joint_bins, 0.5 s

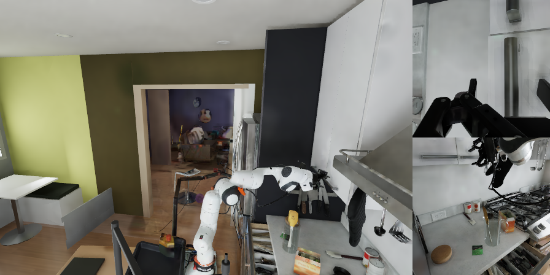R joints -16 8 28 -91 25 169 69, 793 141 531, 90 30 -33, 36 -5 93, 75. Camera 20 -1106 1117, -2 97 -22, 100 2 0

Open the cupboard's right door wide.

127 128 129 128 128 128 128 211
